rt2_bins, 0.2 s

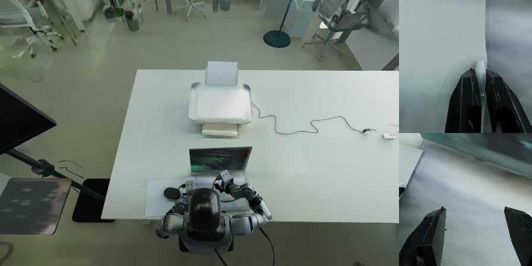R 243 -76 90, 48 44 -76, 50 -85 -17, 55. L 213 70 29, 62 -7 -78, 13 -97 19, 9. Camera -92 21 1204, 51 2 -86, 3 -100 -1

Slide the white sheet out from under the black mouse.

0 128 129 128 128 128 128 81 128 129 128 128 128 128 255
